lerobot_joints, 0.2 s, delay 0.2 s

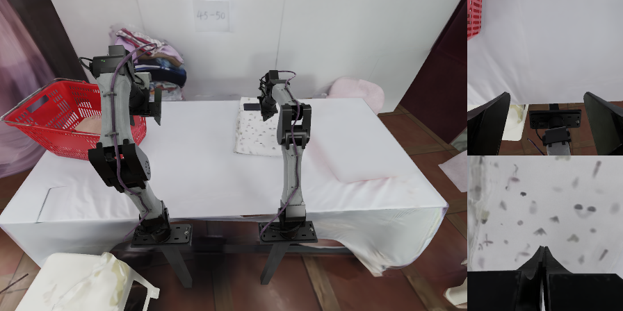R joints 2 130 122 -51 -4 -4, 534 -198 122, 51 10 -85, 14 -99 -2, 0. L joints 11 85 111 -88 6 10, 275 271 314, 48 -2 -87, -1 -100 1, 87. Camera -338 -4 799, 68 -4 -74, -3 -100 2
{"right_j1.pos": 2.1, "right_j2.pos": 129.7, "right_j3.pos": 121.5, "right_j4.pos": -50.7, "right_j5.pos": -4.2, "right_j6.pos": -4.3, "right_grip.pos": 0, "left_j1.pos": 10.7, "left_j2.pos": 85.2, "left_j3.pos": 111.3, "left_j4.pos": -87.6, "left_j5.pos": 6.3, "left_j6.pos": 9.7, "left_grip.pos": 100}

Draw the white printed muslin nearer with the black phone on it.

{"right_j1.pos": 3.7, "right_j2.pos": 138.0, "right_j3.pos": 125.7, "right_j4.pos": -41.5, "right_j5.pos": -2.3, "right_j6.pos": -2.6, "right_grip.pos": 0, "left_j1.pos": 10.7, "left_j2.pos": 85.2, "left_j3.pos": 111.3, "left_j4.pos": -87.6, "left_j5.pos": 6.3, "left_j6.pos": 9.7, "left_grip.pos": 100}
